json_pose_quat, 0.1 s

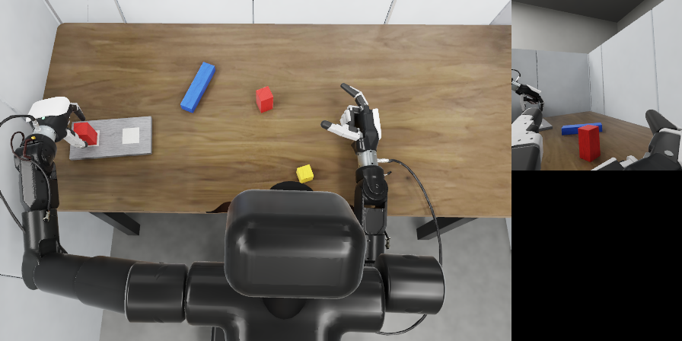R 447 -169 128, 48 80 37, 87 -49 -6, 105, tips -4 73 186, -4 199 180, -14 122 115, -33 124 111, -52 127 109. L 432 488 70, 4 -26 -97, 99 15 0, 61, tips 9 100 184, 8 181 179, 17 124 114, 36 124 110, 55 127 108. Camera -38 35 1065, 32 0 -95, -3 -100 -2
{"right": {"position": [0.447, -0.169, 0.128], "rotation": [0.433, -0.495, -0.259, -0.707], "gripper": 0.105, "thumb": [-0.004, 0.073, 0.186], "index": [-0.004, 0.199, 0.180], "middle": [-0.014, 0.122, 0.115], "ring": [-0.033, 0.124, 0.111], "little": [-0.052, 0.127, 0.109]}, "left": {"position": [0.432, 0.488, 0.070], "rotation": [0.101, 0.646, 0.752, -0.084], "gripper": 0.061, "thumb": [0.009, 0.100, 0.184], "index": [0.008, 0.181, 0.179], "middle": [0.017, 0.124, 0.114], "ring": [0.036, 0.124, 0.110], "little": [0.055, 0.127, 0.108]}}

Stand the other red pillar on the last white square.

{"left": {"position": [0.433, 0.485, 0.069], "rotation": [0.101, 0.648, 0.750, -0.083], "gripper": 0.071}}
